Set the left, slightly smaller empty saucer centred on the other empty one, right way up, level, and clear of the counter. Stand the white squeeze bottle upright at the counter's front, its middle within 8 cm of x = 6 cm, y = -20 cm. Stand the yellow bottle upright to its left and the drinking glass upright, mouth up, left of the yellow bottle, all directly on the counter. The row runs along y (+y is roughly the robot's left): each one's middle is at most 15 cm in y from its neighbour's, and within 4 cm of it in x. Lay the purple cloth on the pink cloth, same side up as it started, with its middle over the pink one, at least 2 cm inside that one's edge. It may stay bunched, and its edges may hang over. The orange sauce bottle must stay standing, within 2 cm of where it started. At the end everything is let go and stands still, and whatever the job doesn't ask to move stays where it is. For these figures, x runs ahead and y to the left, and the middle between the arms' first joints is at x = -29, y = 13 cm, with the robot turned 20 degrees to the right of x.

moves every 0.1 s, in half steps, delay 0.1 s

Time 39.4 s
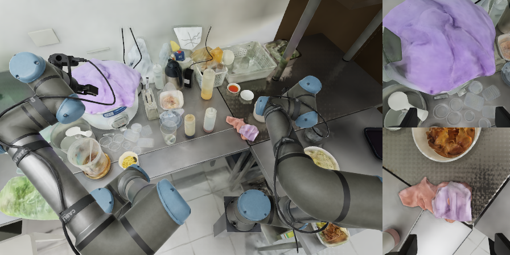C558 R601720403480597516576526440088 L399661391498587549600502501088

hold
hold
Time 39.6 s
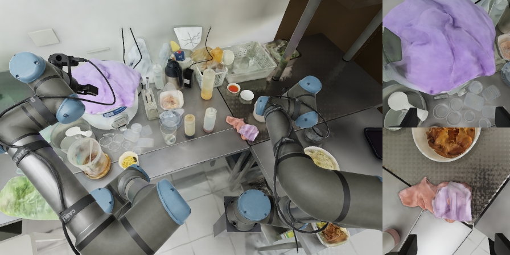C558 R601720403480597516576526440088 L399661391498587549600502501088

hold
hold
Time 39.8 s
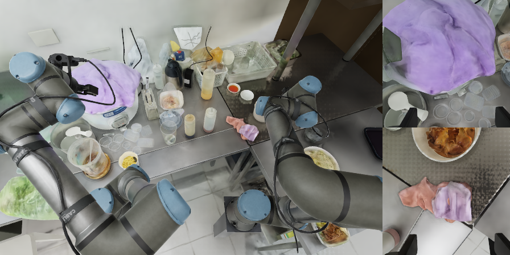C558 R601720403480597516576526440088 L399661391498587549600502501088

done
